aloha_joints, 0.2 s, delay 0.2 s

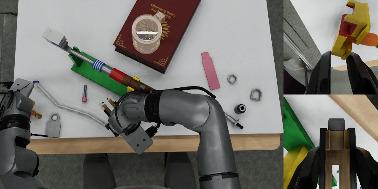R joints -89 -11 103 14 -32 -35 47, 211 34 90, 5 1 -100, -63 78 -2, 40. L joints -42 44 -35 48 11 63 -57, 242 334 34, -10 12 -99, -35 -93 -8, 19. Camera 125 -11 952, 18 -1 -98, -4 -100 0
[-0.738, 0.771, -0.603, 0.841, 0.189, 1.101, -1.000, 0.23, -1.561, -0.198, 1.791, 0.241, -0.555, -0.618, 0.815, 0.49]

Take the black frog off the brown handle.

[-0.758, 0.759, -0.622, 0.862, 0.201, 1.089, -0.996, 0.00, -1.562, -0.201, 1.792, 0.246, -0.555, -0.614, 0.819, 0.00]
